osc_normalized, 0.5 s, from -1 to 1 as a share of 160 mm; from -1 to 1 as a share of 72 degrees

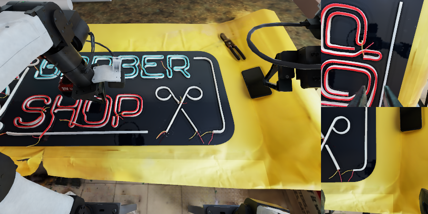R 267 -271 315, 46 1 -89, 2 -100 0, 98. L 314 185 175, 1 -18 -98, -98 -19 3, 19. Camera 47 -2 566, 52 2 -86, 2 -100 -1

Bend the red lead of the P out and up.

[0.000, 0.000, 0.000, 0.000, 0.000, 0.000, -1.00, 0.041, -0.122, -0.536, 0.106, -0.039, -0.513, 0.76]
